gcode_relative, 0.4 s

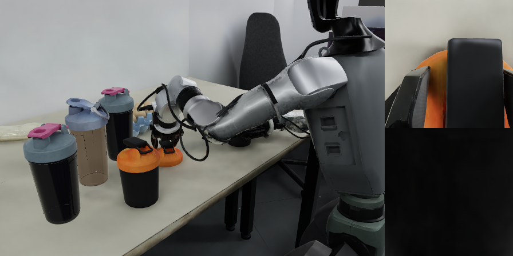R 284 -43 40, 42 91 -4, 91 -42 0, 79. L 379 160 33, 45 -27 -85, -50 -87 1, 42. Camera -230 706 411, 63 -68 -37, -73 -68 0

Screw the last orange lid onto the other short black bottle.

T1 G91 G1 X-0.3 Y0.0 Z0.0 A0.0 B0.0 C0.0 S37.4
T2 G91 G1 X-0.8 Y1.1 Z-1.8 A-8.8 B-15.3 C1.4 S42.7
